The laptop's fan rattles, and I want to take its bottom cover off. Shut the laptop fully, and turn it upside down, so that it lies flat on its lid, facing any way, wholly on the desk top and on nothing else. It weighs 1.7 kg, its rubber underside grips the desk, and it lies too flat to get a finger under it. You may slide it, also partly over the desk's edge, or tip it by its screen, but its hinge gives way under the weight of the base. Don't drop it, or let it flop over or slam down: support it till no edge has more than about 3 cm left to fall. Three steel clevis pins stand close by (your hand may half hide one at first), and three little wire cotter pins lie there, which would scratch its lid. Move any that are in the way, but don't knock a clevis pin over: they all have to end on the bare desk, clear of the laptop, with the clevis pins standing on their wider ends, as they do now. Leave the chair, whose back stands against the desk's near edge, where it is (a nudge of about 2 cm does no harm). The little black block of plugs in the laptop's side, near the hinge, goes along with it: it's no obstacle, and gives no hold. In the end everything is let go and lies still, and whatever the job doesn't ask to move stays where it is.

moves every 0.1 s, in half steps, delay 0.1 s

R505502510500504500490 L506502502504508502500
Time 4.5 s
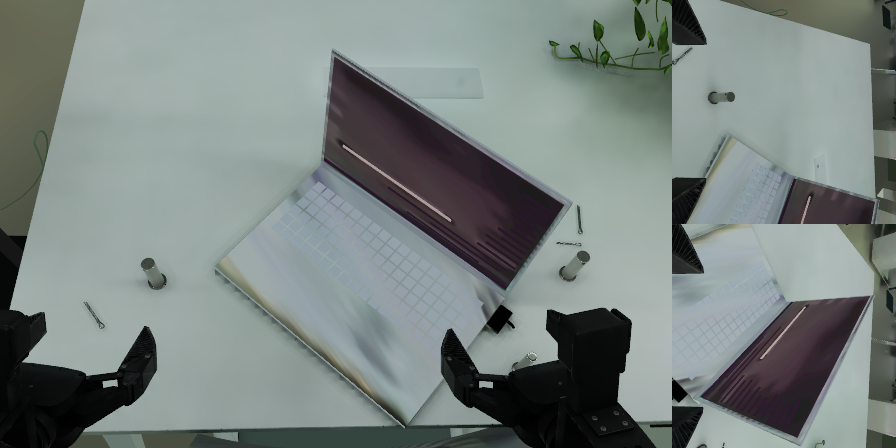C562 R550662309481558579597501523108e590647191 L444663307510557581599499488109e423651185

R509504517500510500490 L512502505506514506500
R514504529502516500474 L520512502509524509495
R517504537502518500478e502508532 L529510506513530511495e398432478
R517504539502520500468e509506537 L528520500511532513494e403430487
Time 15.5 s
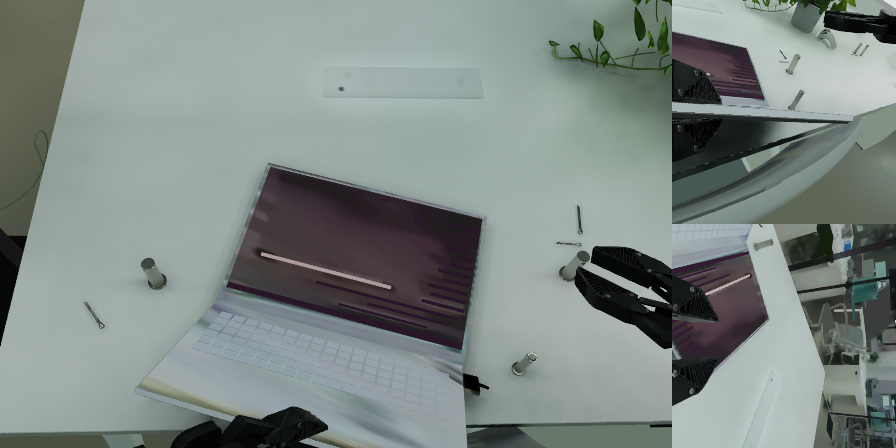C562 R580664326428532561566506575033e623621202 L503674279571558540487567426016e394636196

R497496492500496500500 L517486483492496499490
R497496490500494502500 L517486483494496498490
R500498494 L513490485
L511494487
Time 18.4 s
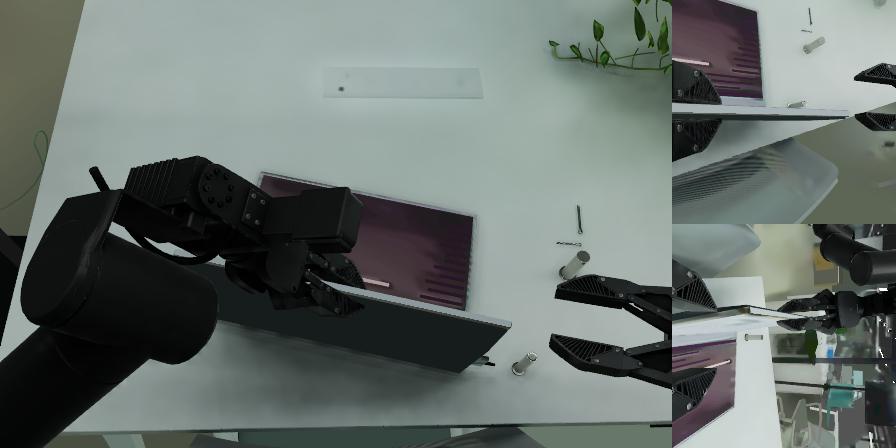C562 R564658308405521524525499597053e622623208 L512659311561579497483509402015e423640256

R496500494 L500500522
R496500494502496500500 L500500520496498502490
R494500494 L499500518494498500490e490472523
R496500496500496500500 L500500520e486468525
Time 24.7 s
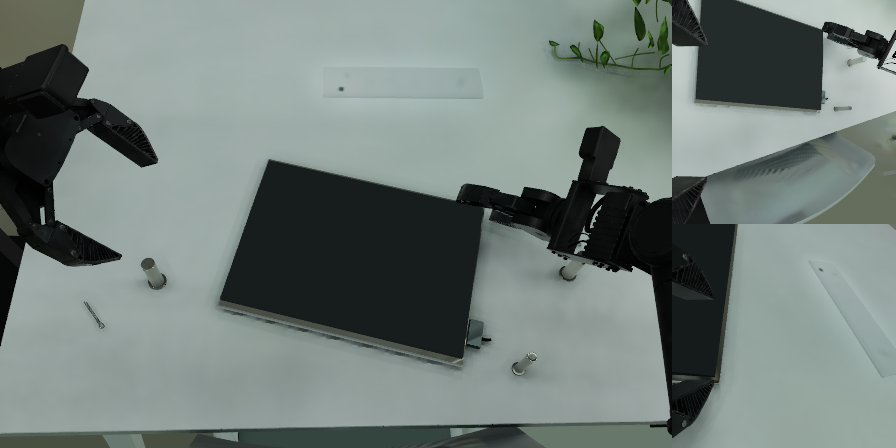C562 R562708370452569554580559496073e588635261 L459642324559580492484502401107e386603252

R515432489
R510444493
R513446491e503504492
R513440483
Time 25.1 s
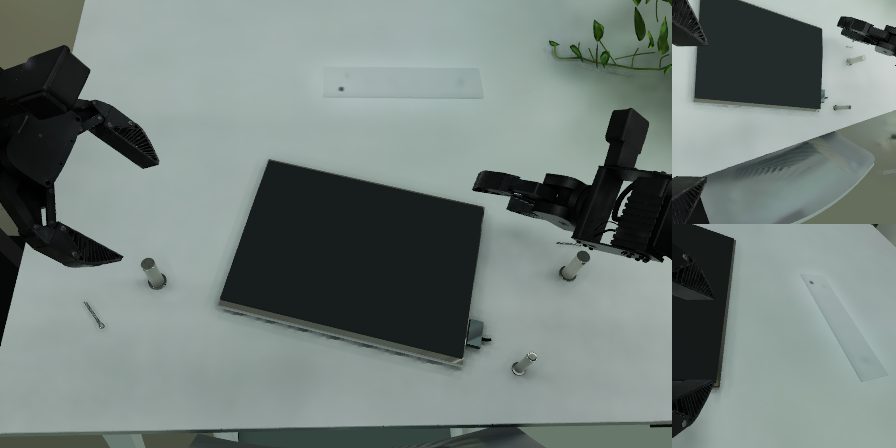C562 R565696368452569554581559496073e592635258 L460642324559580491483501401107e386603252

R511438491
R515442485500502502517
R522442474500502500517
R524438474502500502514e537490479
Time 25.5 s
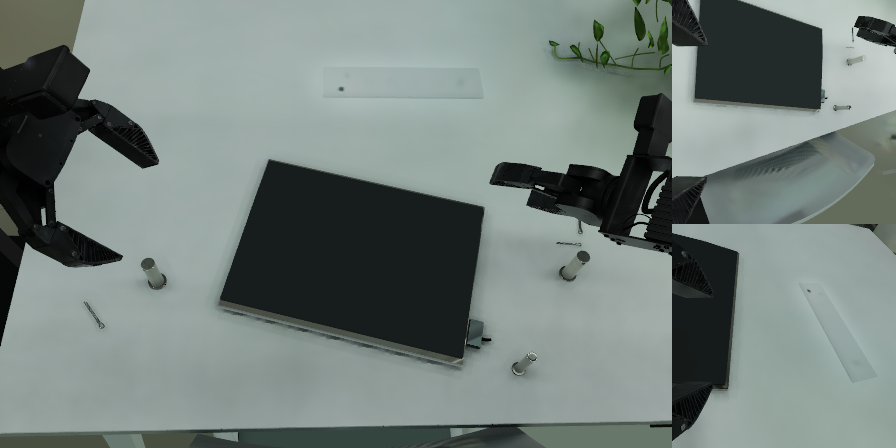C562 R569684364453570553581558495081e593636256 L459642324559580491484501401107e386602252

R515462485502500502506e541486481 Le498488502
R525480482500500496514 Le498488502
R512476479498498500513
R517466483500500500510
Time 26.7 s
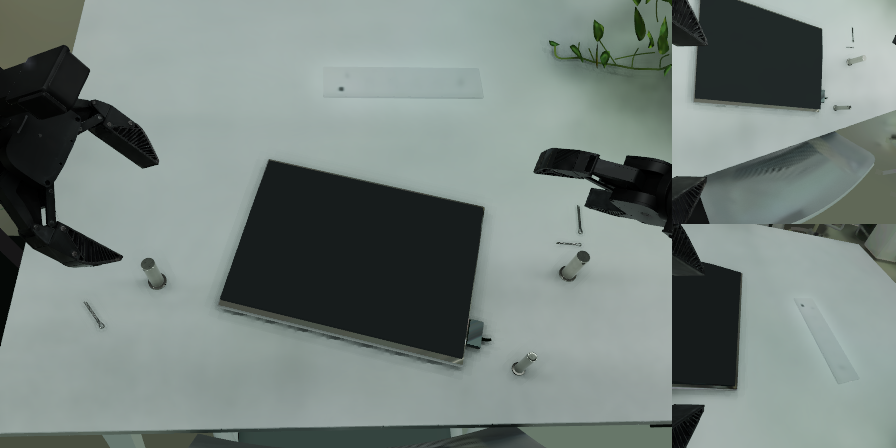C562 R576668356452569554580560495106e607630249 L459642324559580491484501401107e385601252

R501496490
R502496496
Re516486493
Re514488493
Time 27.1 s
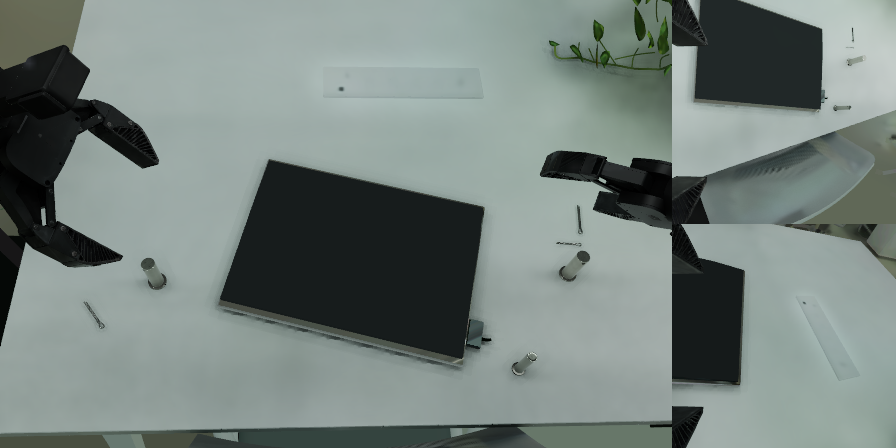C562 R577667355452569554580559495108e610628247 L459642324559580491484501401107e385601252

hold
R496502498
hold
hold
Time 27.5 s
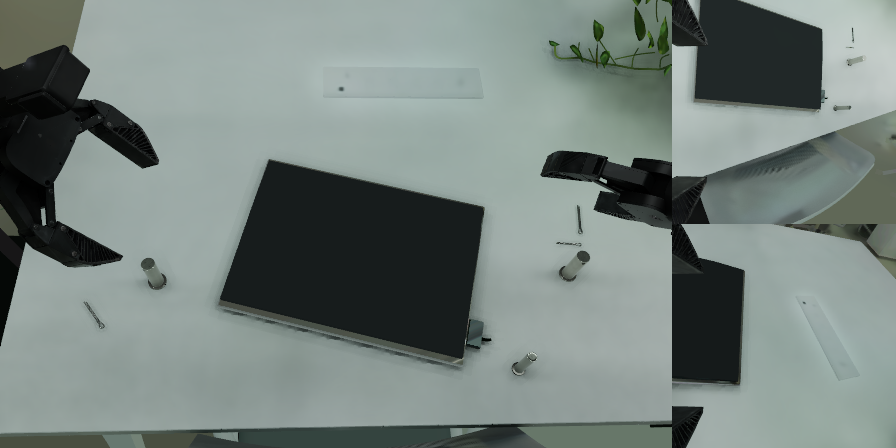C562 R577667355452569554581559495108e611627247 L459642324559580491484501401107e385601252

hold
hold
hold
hold
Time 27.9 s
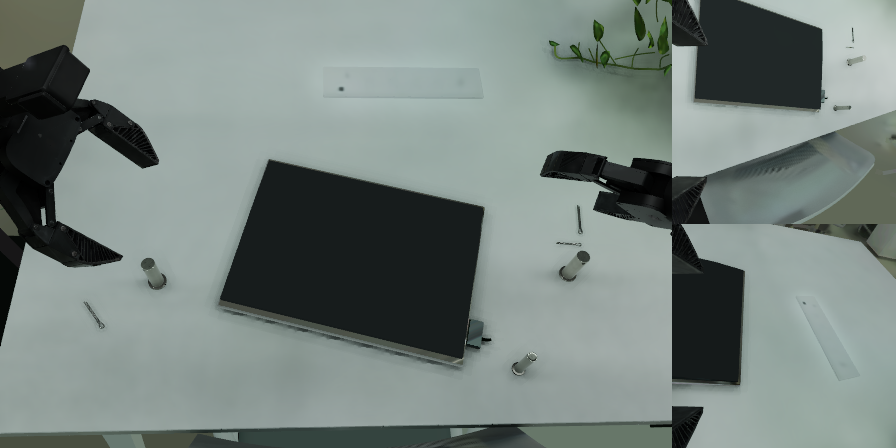C562 R577667355452569554580559495108e611627247 L459642324559580491484501401107e385601252

hold
hold
hold
hold
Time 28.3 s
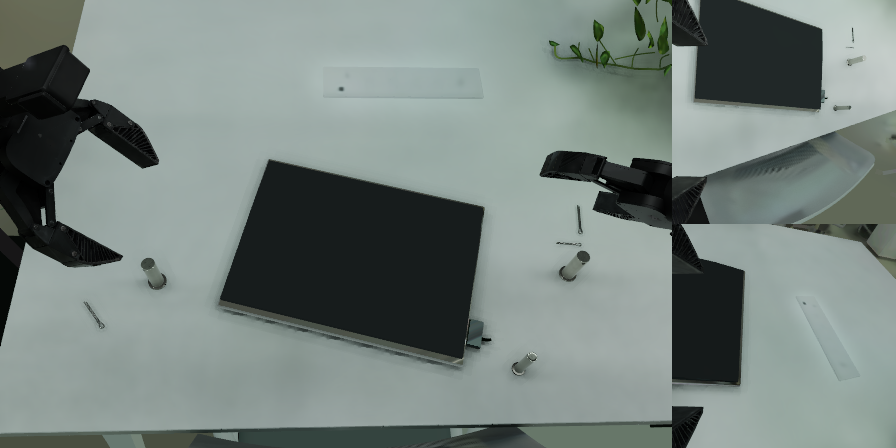C562 R577667355452569554580559495108e611627247 L459642324559580491484501401107e385601252

hold
hold
hold
hold
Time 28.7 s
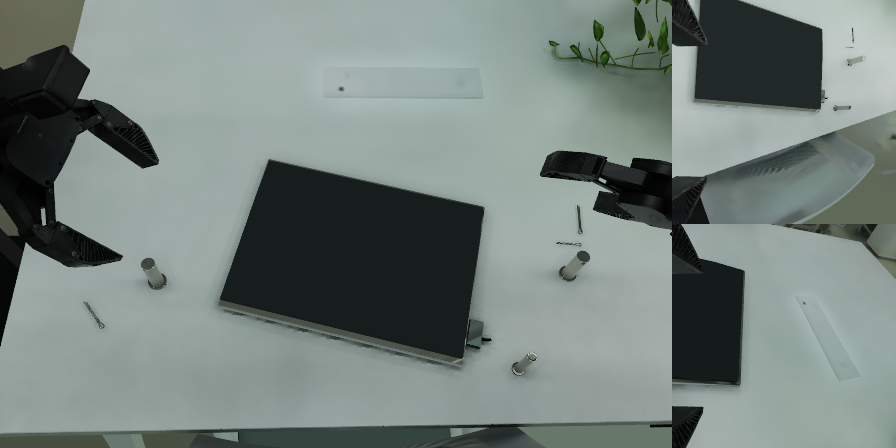C562 R577667355452569554580559495108e611627247 L459642324559580491484501401107e385601252

done
